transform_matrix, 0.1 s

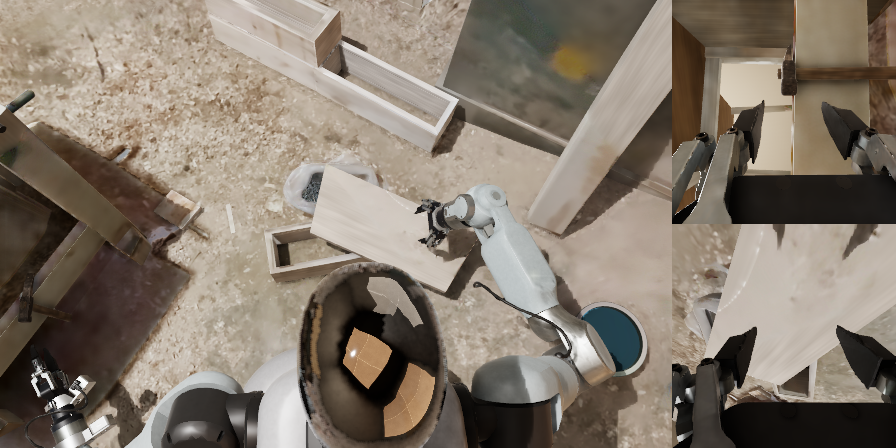R 464 -209 230, 18 32 -93, -98 -5 -21, 71. L 171 720 281, 89 46 5, 5 2 -100, 52. Camera 4 38 1552, 34 -2 -94, -4 -100 1
right matrix: 0.113 -0.976 0.184 0.464 -0.946 -0.049 0.320 -0.209 -0.304 -0.210 -0.929 0.230; gripper: 0.071
left matrix: 0.460 0.046 0.887 0.171 -0.888 0.015 0.459 0.720 0.008 -0.999 0.048 0.281; gripper: 0.052

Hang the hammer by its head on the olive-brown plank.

right matrix: 0.114 -0.976 0.184 0.464 -0.946 -0.050 0.319 -0.209 -0.303 -0.210 -0.930 0.230; gripper: 0.070
left matrix: 0.468 0.047 0.883 0.162 -0.884 0.011 0.468 0.719 0.012 -0.999 0.047 0.280
